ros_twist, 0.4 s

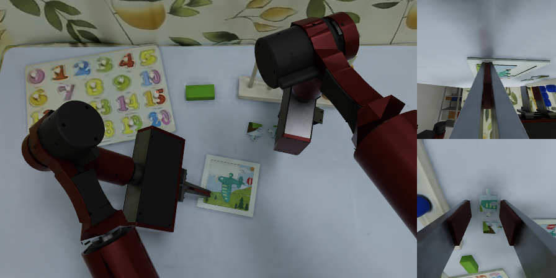R 582 -67 35, 3 -1 -100, -97 26 -4, 38. L 455 98 21, -9 -71 -70, 99 -13 1, 0. Camera 327 106 655, 35 -4 -94, -4 -100 3

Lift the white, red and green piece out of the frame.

right_twist: {linear: {x: -0.170, y: 0.062, z: -0.006}, angular: {x: 0.04, y: 0.08, z: 0.28}}
right_gripper: {position: 0.036}
left_twist: {linear: {x: 0.000, y: 0.000, z: 0.000}, angular: {x: 0.00, y: 0.00, z: 0.00}}
left_gripper: {position: 0.000}
